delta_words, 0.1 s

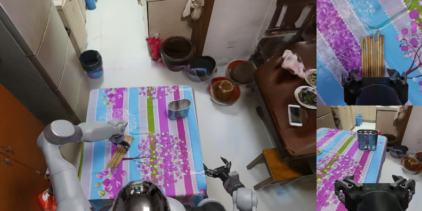R 287 1202 343, -26 60 76, 95 -1 32, 102. L -233 1385 478, -1 100 0, 89 0 -45, 80. Camera 1408, 0 87 49, 100 0 0

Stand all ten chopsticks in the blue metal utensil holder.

L right 2 down 4 away 1 tipaway 0 open 1
